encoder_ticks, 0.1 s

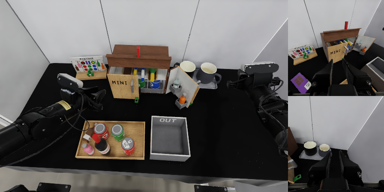R joints -18 77 -48 -45 -10 26, 408 -411 248, 95 -16 -27, -9 -96 27, 23. L joints -32 69 -41 -12 -2 9, 335 120 214, 79 -46 -40, -47 -88 7, 27. Camera 21 -49 638, 57 1 -82, 2 -100 0
1844,2926,1498,1532,1936,2341,23,1688,2829,1585,1909,2028,2147,27

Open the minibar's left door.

1879,2873,1492,1568,2078,2356,24,1633,2932,1559,1806,1917,2243,27
